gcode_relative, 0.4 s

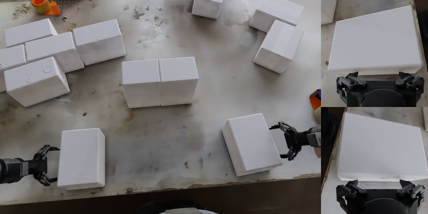R 325 -425 74, 19 43 -88, 96 11 26, 102. L 311 419 74, 24 -43 -87, -96 -1 -26, 102. Camera 94 46 996, 42 -3 -91, -8 -100 0

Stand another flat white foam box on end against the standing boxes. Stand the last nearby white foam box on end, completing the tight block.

T1 G91 G1 X-0.3 Y23.2 Z-0.7 A0.3 B0.3 C-0.4 S101.8
T2 G91 G1 X1.1 Y-22.4 Z0.1 A-0.6 B0.1 C-0.1 S101.8
